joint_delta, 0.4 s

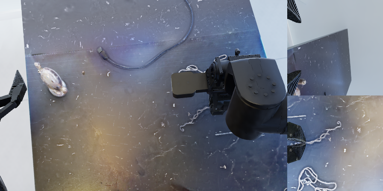R joints -67 -43 83 -117 7 78 73, 415 -179 35, 1 1 -100, 100 -10 0, 2. L joints -6 8 20 -109 -4 36 -40, 588 328 117, 92 -27 -29, -29 -96 0, 95. Camera 206 40 899, 30 -5 -95, -17 -99 0

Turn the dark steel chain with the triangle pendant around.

R530456479493518462505498
